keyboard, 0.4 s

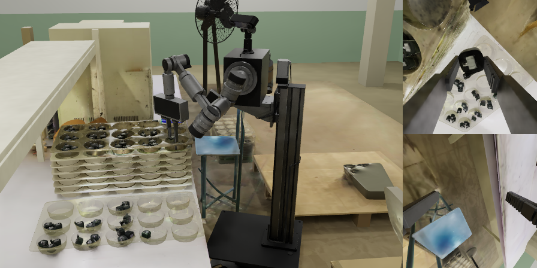R 32 863 2650, -52 84 16, -80 -55 24, 92. L -115 639 1702, 5 100 6, 72 1 -70, 31. Base. Head 59 43. Camera 921, 0 34 94, 100 0 0

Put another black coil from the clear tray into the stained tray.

L> a49 r1 w91 i7 e22 l5 x31
